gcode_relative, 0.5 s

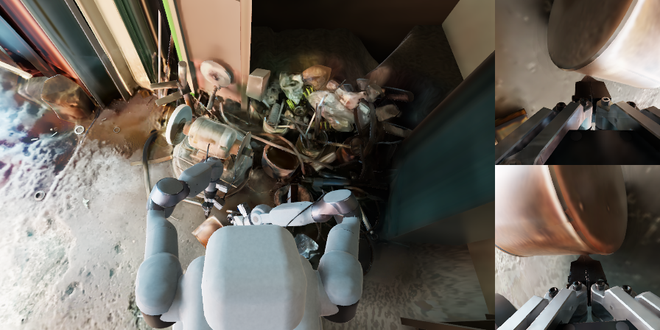R 248 97 64, -16 57 -80, 46 -68 -58, 0. L 348 186 67, -55 16 -82, -73 40 56, 0. Camera 10 18 1503, 39 -3 -92, -3 -100 2

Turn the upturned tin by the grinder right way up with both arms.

T1 G91 G1 X-11.4 Y-22.1 Z13.7
T2 G91 G1 X9.4 Y13.5 Z1.6 A-1.3 B-1.8 C-0.8 S0.0
